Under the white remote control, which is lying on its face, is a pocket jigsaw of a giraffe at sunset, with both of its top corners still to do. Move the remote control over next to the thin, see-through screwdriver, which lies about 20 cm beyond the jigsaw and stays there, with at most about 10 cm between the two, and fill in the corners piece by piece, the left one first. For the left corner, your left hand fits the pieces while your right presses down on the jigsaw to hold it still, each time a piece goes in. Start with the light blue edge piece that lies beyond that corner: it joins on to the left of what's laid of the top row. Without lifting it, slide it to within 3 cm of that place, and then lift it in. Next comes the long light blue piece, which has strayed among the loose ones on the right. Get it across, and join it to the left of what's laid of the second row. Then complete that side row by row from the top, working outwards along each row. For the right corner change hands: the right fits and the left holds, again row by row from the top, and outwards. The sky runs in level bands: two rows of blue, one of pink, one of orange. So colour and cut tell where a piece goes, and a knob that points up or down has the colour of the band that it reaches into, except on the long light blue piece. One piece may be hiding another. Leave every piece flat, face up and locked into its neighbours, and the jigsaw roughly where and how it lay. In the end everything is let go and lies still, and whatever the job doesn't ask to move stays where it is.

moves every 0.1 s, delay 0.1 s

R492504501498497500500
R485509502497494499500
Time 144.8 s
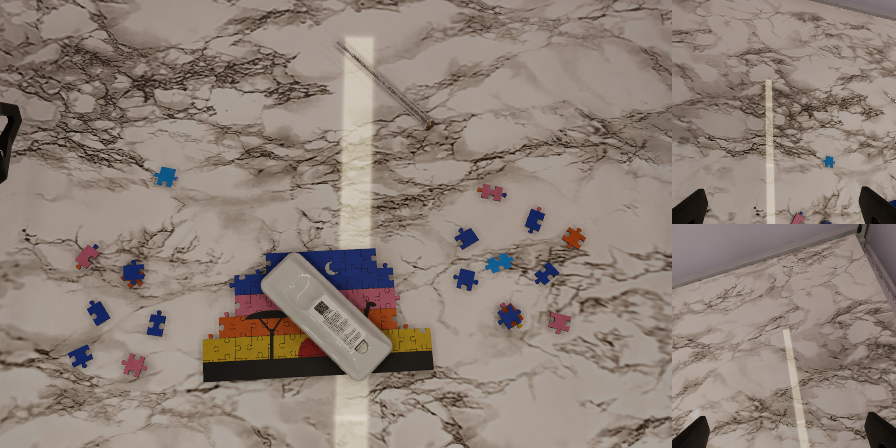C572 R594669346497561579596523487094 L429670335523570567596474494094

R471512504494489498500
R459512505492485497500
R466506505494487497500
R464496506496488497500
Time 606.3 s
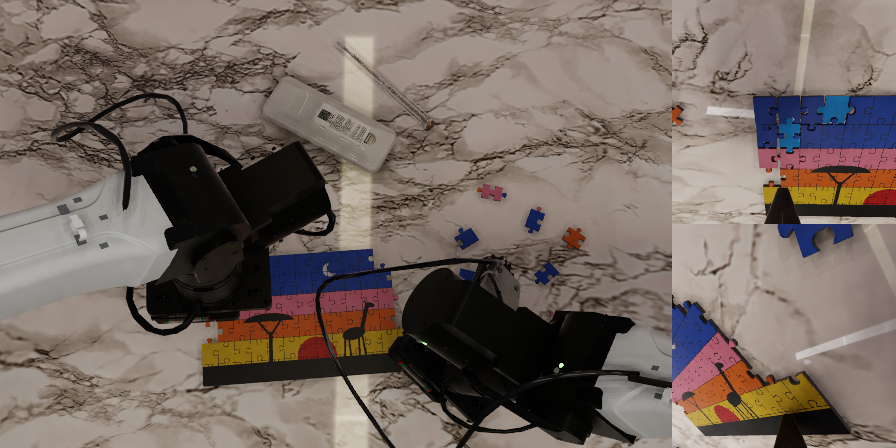C572 R520711293456588520569547445000 L478705304497600498600504507000

R510506502499502495500 L504490503502500497500
R510506502499502495500 L504493503502500497500
R510506502499502495500 L504496504502500497500
R510506502499502495500 L504496503502500497500
R510507502499502495500 L503496503502500497500
R510506502499502495500 L502496502
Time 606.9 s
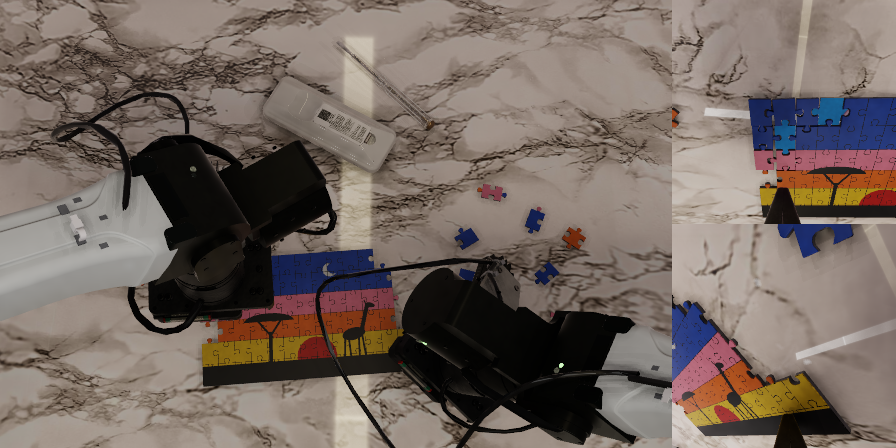C572 R520711293456588520569547445000 L479705304498600499600502507000

R510506502499502495500 L501495502
R510506502499502495500 L502494501
R510506502499502495500 L501494501
R510506502499502495500 L501494501
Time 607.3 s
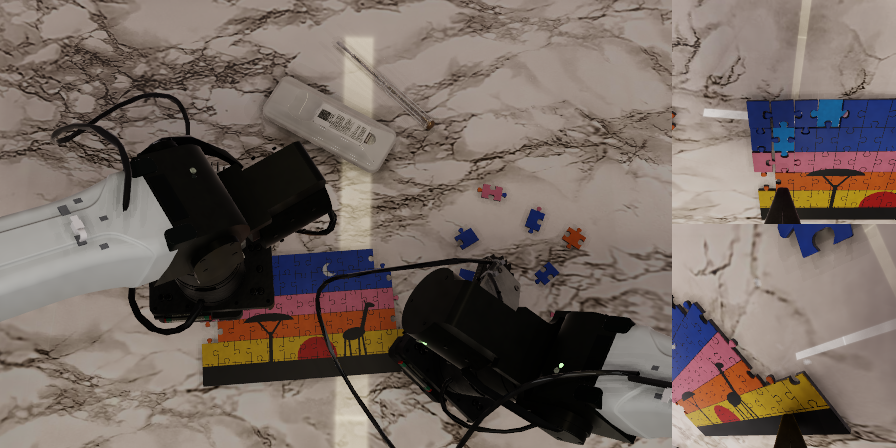C572 R520711293456588520569547445000 L479705304498600499600502507000

R510506502499502495500 L501494501
R510506502499502495500 L501494501
R510506502499502495500 L501494501
R510506502499502495500 L501496501
R510506502499502495500
R510506502499502495500
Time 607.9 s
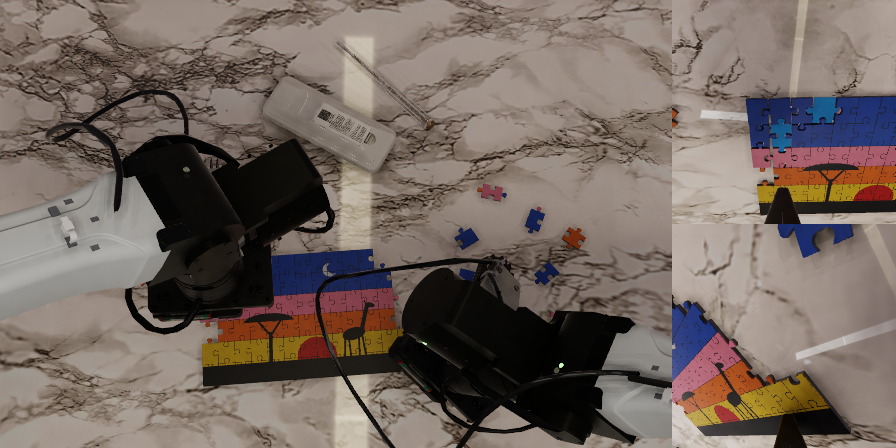C572 R520711293456588520569547445000 L479704304500600500600500507000

R510506502499502495500
R510506502499502495500 L493496497500500500506
R510506502499502495500 L486492494500500500506
R510506502499502495500 L478492492500500500506
R510506502499502495500 L476493492500500500505
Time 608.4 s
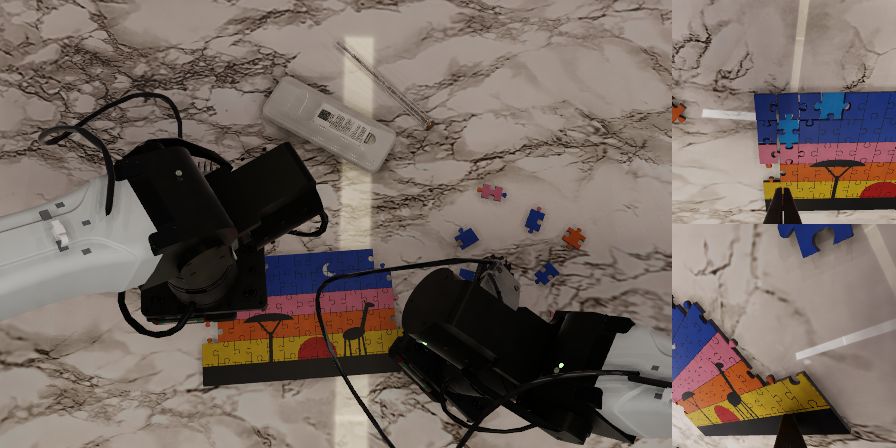C572 R520711293456588520569547445000 L476702303500600500600500507001

R510506502499502495500 L482504498500500500505
R510506502499502495500 L488514503499500501505
R510506502499502495500 L495519507
R510506502499502495500 L498519507
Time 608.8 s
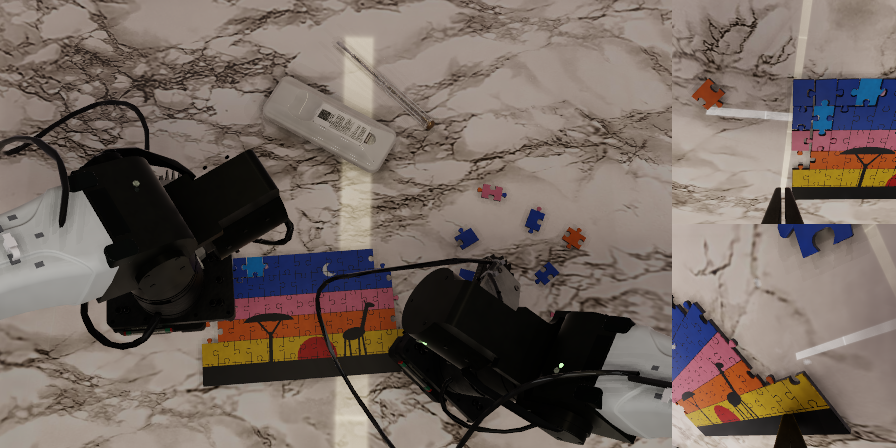C572 R520711293456588520569547445000 L471702302500600500600500508003

R510506502499502495500 L499519506
R510506502499502495500 L497521504
R510506502499502495500 L497522503
R510506502499502495500 L496519503498501503500
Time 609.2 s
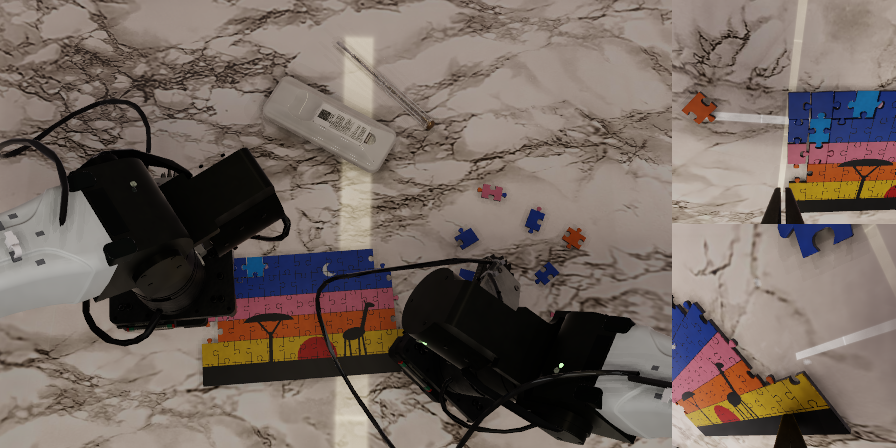C572 R520711293456588520569547445000 L472705303502600501600498508003

R510506502499502495500 L497519502
R510506502499502495500 L497519502
R510507502499502495500 L496518501
R510506502499502495500 L496517501498500503500
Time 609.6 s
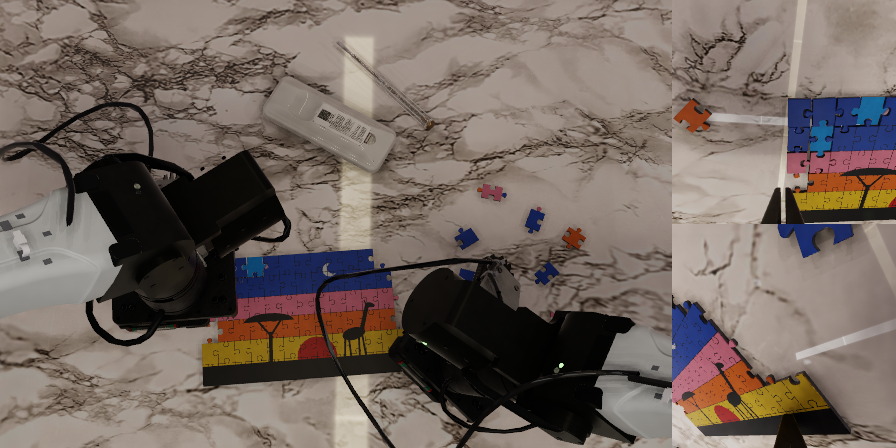C572 R520711293456588520569547445000 L472707303502600501600498507003

R510506502499502495500 L496514501
R510506502499502495500 L497513501
R510506502499502495500 L496513501498500503500
R510506502499502495500 L495512501498500503500
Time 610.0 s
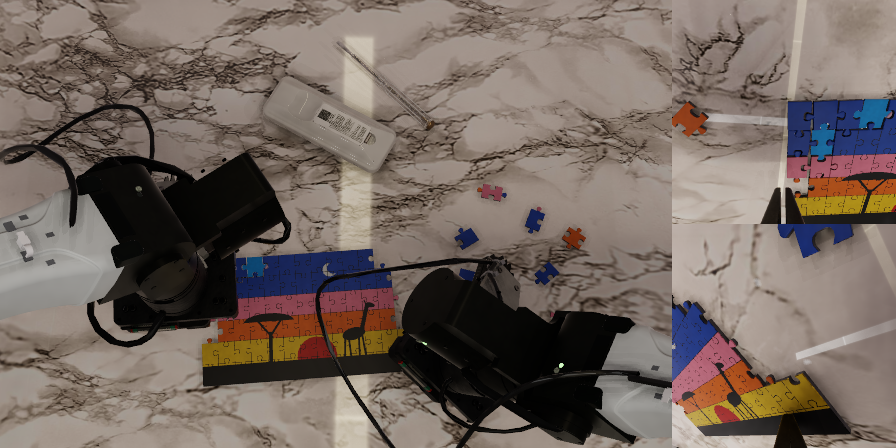C572 R520711293456588520569547445000 L472707303502600501600498507003

R510506502499502495500 L496511500498500503500
R510506502499502495500 L497506500
R510506502499502495500 L499502500
R510506502499502495500
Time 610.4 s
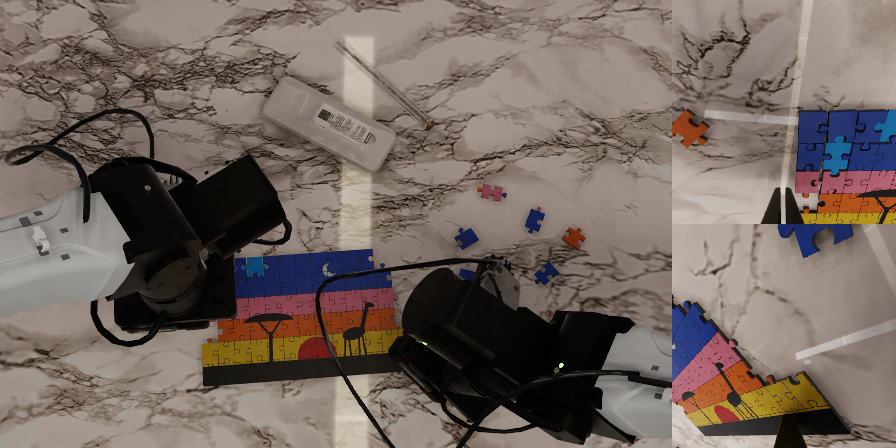C572 R520711293456588520569547445000 L471710303499600500600501508003

R510506502499502495500
R510506502499502495500
R510506502499502495500
R510506502499502495500
R510506502499502495500 L500501500
R510506502499502495500 L500503500
R510506502499502495500 L500504500
R510506502499502495500 L500505500
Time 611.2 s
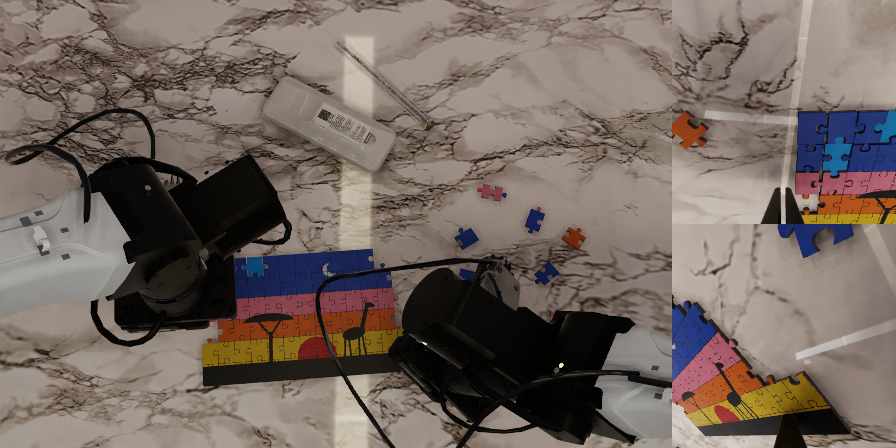C572 R520711293456588520569547445000 L471711303499600500600501507003

R510506502499502495500 L500505500
R510506502499502495500 L500506500
R510506502499502495500 L499505499
R510506502499502495500 L499504499
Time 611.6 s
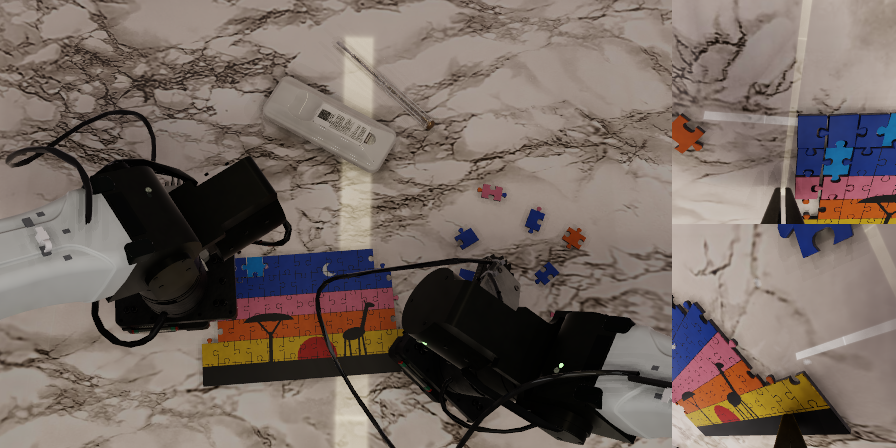C572 R520711293456588520569547445000 L471712303500600500600500507003

R510506502499502495500 L499503500
R510507502499502495500 L500502500
R510506502499502495500 L500502500
R510506502499502495500 L500502499
R510506502499502495500
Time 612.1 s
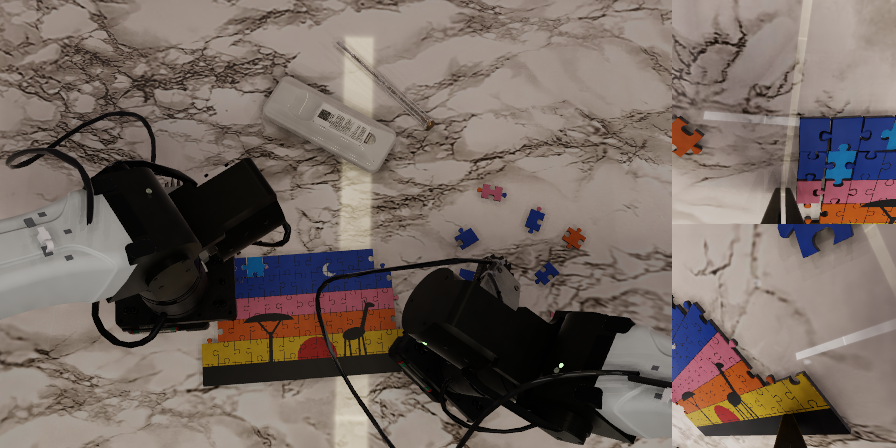C572 R520711293456588520569547445000 L471712303499600500600501507003

R510507502499502495500
R510506502499502495500
R510506502499502495500
R510506502499502495500
R510506502499502495500
R510506502499502495500
R510506502499502495500
R510506502499502495500
R510506502499502495500 L500500500500500500506
R510506502499502495500 L500500500500500500506
R510506502499502495500
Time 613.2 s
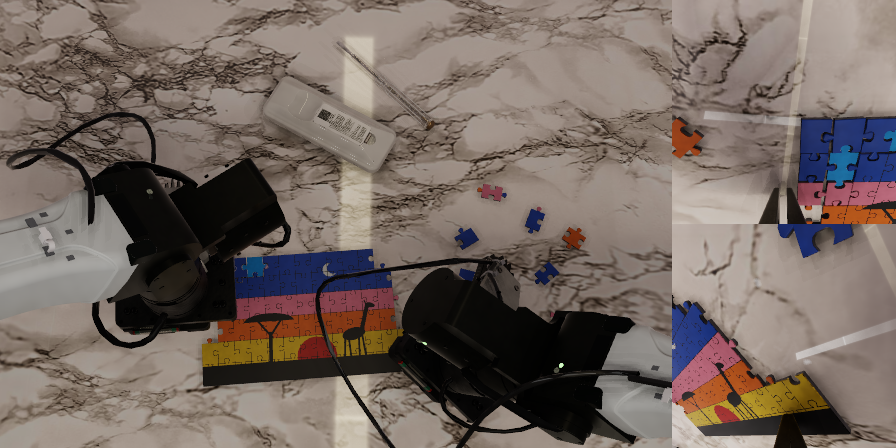C572 R520711293456588520569547445000 L471712303499600500600501507008

R510506502499502495500
R510506502499502495500
R510506502499502495500
R510506502499502495500
R510507502499502495500
R510506502499502495500
R510506502499502495500
R510506502499502495500
R510506502499502495500
R510506502499502495500
R510506502499502495500
R510506502499502495500
R510506502499502495500
R510506502499502495500
R510506502499502495500
R510506502499502495500
R510506502499502495500
R510507502499502495500
R510506502499502495500
R510506502499502495500
R510506502499502495500
R510507502499502495500 L500500500500500500505
R510506502499502495500 L500500500500500500505
R510506502499502495500
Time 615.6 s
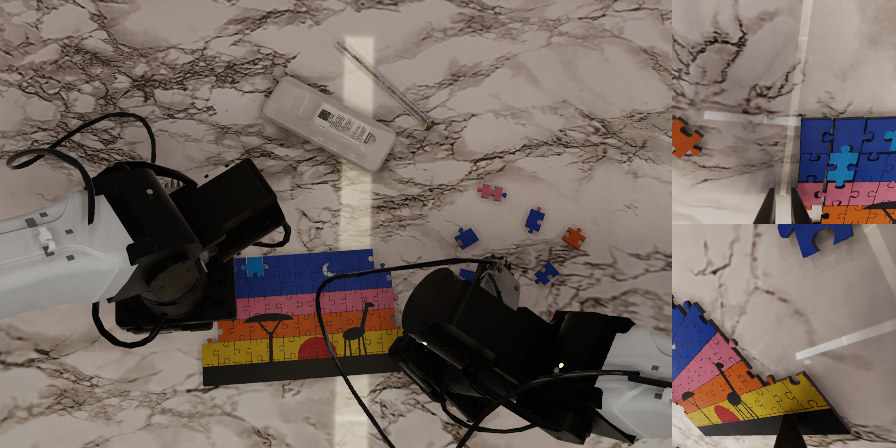C572 R520711293456588520569547445000 L471712303499600500600501507012

R510506502499502495500
R510506502499502495500
R510506502499502495500
R510506502499502495500
R510506502499502495500
R510506502499502495500
R510506502499502495500
R510506502499502495500
R510506502499502495500
R510507502499502495500
R510506502499502495500
R510506502499502495500
R510506502499502495500
R510506502499502495500
R510506502499502495500
R510506502499502495500
R510507502499502495500 L500500500500500500495
R510506502499502495500 L500500500500500500495
R510506502499502495500 L500498500
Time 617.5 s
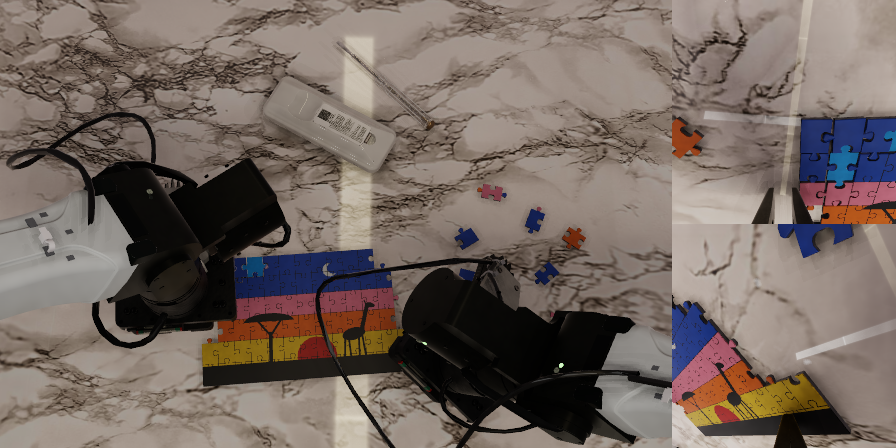C572 R520711293456588520569547445000 L471712303499600500600501507006

R510506502499502495500 L500497500
R510506502499502495500 L500493500
R510506502499502495500 L500487500
R510506502499502495500 L500477500
R510506502499502495500 L500466500
R510506502499502495500 L500461503501505498506
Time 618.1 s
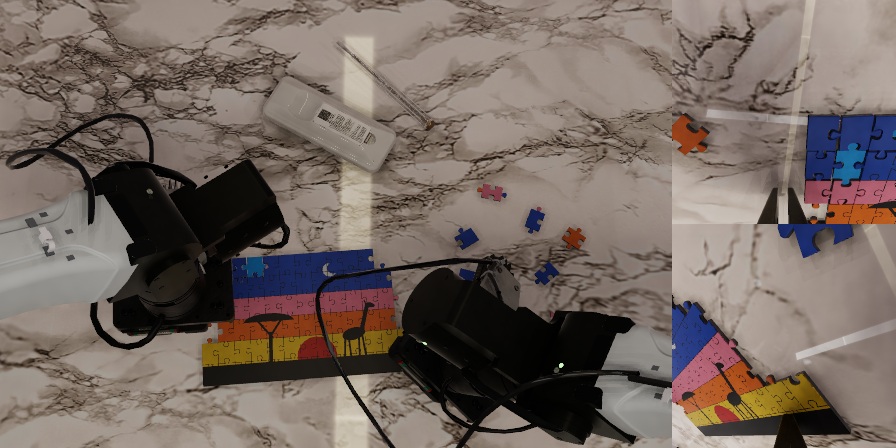C572 R520711293456588520569547445000 L470712302497600498600503507006

R510506502499502495500 L499460506502510497506
R510506502499502495500 L492467508502517496509
R510506502499502495500 L486475510502522497505
R510506502499502495500 L482480513502526497508
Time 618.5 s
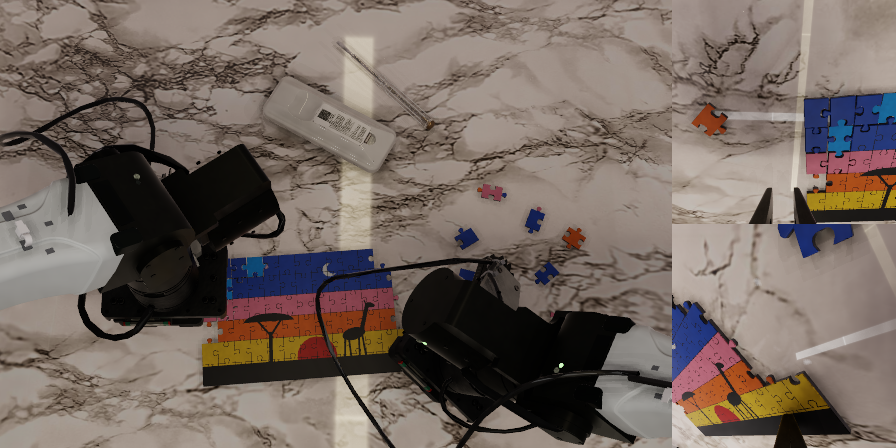C572 R520711293456588520569547445000 L468705304498600499600502497016

R510507502499502495500 L479484512501529497505
R510507502499502495500 L477488511501531498508
R510506502499502495500 L478490510500532498505
R510506502499502495500 L482497510501531498507
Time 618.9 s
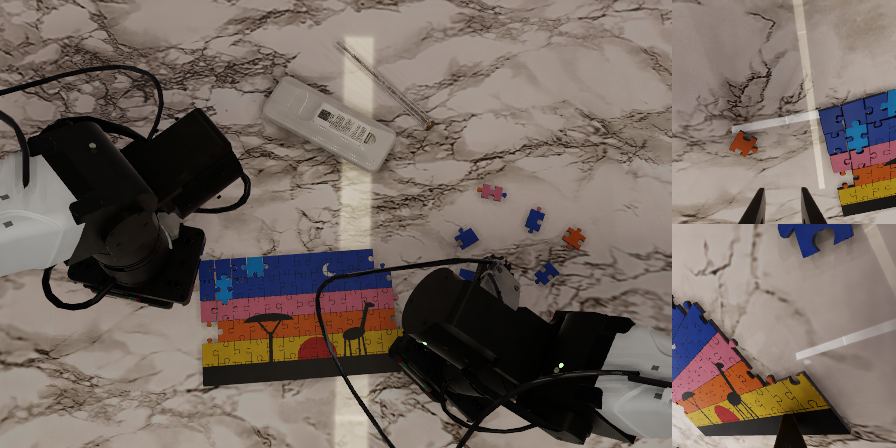C572 R520711293456588520569547445000 L462704309499600499596500472025

R510506502499502495500 L487502508501529498500
R510506502499502495500 L491505506501525497500
R510506502499502495500 L497501506502518496500
R510506502499502495500 L500501507502516496500
